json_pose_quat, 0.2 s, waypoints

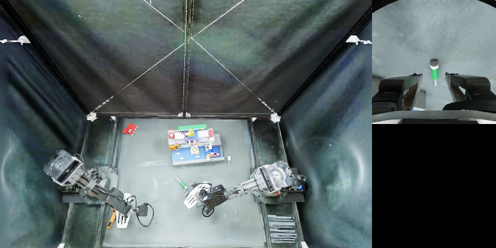R -25 -21 50, 36 34 -87, -68 74 1, 35. L -133 327 48, 3 29 -96, 100 -2 2, 33. Camera -204 28 1219, 43 -3 -90, -1 -100 3
{"right": {"position": [-0.025, -0.021, 0.050], "rotation": [0.238, -0.350, 0.901, 0.097], "gripper": 0.035}, "left": {"position": [-0.133, 0.327, 0.048], "rotation": [0.095, -0.703, -0.695, -0.114], "gripper": 0.033}}

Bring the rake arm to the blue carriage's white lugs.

{"right": {"gripper": 0.036}, "left": {"position": [-0.133, 0.329, 0.039], "rotation": [0.095, -0.704, -0.694, -0.114], "gripper": 0.032}}
